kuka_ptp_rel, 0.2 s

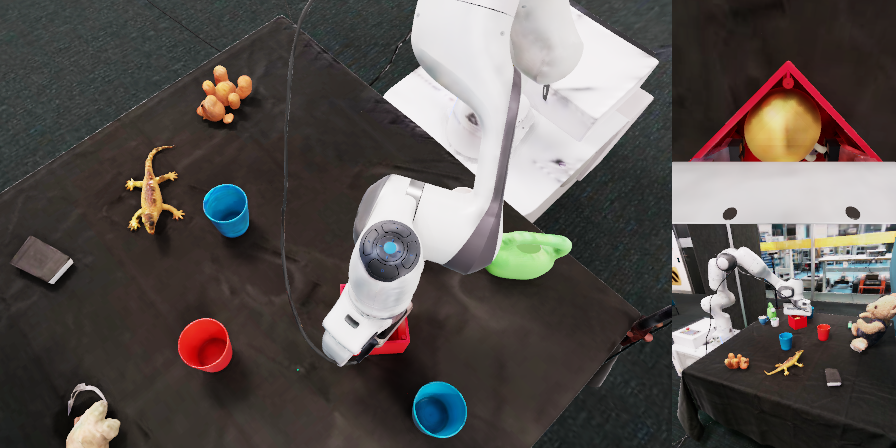R joints -14 17 34 -121 -14 136 -22, 540 187 57, 1 0 -100, -99 -11 0, 69. Camera 739 318 851, -30 -33 -89, -74 67 0

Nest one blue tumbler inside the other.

PTP_REL {A1 -1.18, A2 -3.71, A3 1.35, A4 0.70, A5 3.32, A6 -3.58, A7 -1.81}
GRIP(68.9)
